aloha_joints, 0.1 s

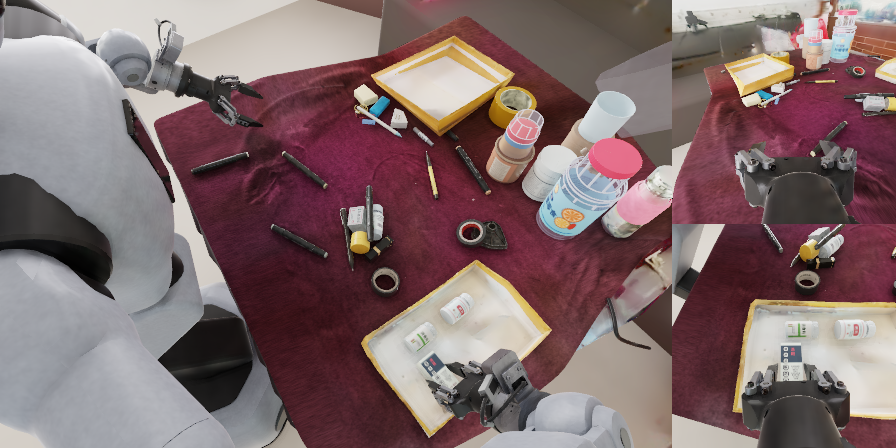R joints 40 32 -108 73 40 24 -65, 430 -343 24, -13 49 -87, 97 26 0, 44. L joints 120 -70 -70 -136 -26 28 28, 306 324 108, 79 -23 -57, -28 -96 -2, 90. Camera 204 -408 801, 19 47 -86, 93 -37 0
[2.098, -1.218, -1.221, -2.379, -0.451, 0.497, 0.483, 1.00, 0.692, 0.556, -1.886, 1.272, 0.705, 0.412, -1.134, 0.49]

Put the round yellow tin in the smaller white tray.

[2.098, -1.218, -1.221, -2.379, -0.451, 0.497, 0.483, 1.00, 0.744, 0.532, -1.881, 1.295, 0.708, 0.392, -1.179, 0.49]
